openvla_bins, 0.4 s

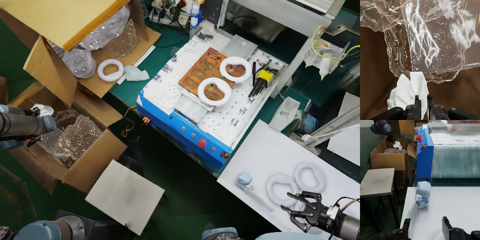R 393 299 810, -64 -17 75, 59 -74 33, 49. L -791 -12 1220, -10 5 99, -71 70 -10, 11. Camera 994, 0 -41 -91

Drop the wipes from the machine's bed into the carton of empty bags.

128 128 128 128 128 128 143 129 128 127 128 128 128 0
